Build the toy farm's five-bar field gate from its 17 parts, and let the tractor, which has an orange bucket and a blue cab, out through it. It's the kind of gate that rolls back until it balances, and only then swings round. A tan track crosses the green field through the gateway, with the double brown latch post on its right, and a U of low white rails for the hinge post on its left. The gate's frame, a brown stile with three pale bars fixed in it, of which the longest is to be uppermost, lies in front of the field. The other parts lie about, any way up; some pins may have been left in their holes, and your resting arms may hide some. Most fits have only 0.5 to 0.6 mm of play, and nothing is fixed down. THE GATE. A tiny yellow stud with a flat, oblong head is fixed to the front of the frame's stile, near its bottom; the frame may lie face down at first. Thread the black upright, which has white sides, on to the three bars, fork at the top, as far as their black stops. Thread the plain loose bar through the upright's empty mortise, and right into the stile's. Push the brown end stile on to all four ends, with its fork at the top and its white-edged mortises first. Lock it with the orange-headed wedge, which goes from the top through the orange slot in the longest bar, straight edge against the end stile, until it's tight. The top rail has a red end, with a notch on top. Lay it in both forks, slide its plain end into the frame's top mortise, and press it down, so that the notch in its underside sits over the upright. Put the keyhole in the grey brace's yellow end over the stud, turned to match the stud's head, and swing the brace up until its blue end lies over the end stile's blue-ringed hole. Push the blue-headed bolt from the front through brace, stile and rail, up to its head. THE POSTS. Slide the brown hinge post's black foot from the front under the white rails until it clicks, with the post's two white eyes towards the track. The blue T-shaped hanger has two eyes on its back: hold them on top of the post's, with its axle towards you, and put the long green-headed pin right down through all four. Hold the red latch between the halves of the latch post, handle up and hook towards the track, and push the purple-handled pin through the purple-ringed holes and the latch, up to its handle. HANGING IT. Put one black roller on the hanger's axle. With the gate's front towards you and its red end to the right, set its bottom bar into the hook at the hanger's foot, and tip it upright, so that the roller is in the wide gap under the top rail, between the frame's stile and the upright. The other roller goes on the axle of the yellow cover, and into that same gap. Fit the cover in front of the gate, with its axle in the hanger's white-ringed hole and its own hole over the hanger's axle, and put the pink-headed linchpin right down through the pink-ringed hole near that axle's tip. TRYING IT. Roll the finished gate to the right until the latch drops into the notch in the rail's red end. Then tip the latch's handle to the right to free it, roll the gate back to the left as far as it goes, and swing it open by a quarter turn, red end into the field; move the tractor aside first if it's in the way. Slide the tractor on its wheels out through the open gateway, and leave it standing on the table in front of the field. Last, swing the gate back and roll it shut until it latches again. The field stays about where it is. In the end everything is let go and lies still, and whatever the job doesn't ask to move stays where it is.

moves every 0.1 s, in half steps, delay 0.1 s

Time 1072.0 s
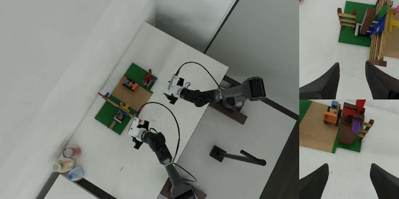C581 R524830315444572540538479590061 L479821255454587518536500593039

R459488505538472478495 L498502504
R450494506540472477495 L498502504
R447496505539474475495
R443500506539474475495
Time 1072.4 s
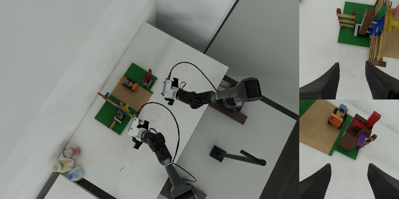C581 R518828315445571544519459589054 L479821256454587519537499593039

R440500508540474477495
R437504507540474477495
R435506508540474477500
R433508509540474477500
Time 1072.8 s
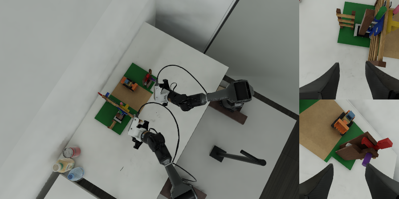C581 R509829314446569548499443582047 L479821256454587519537499593039

R434508511540474477500
R434512511540474477500
R434514511540474477500
R437520511541476478500
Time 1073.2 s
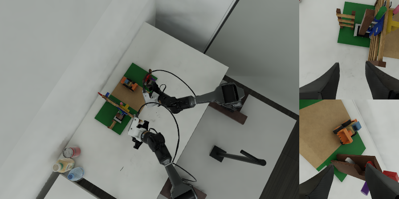C581 R498832314447568551478431569047 L479821256454587519537499593039

R440524512541476478500
R459512513530484484500
R467512515524488490500
R473508518519492496500
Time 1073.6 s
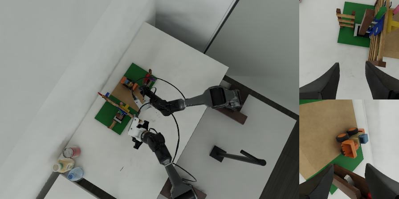C581 R489839314448566554461425554047 L479821256454587519537499593039

R473510521517494497500
R473506518515494498500
R479494515512496500500
R483488519509498504500
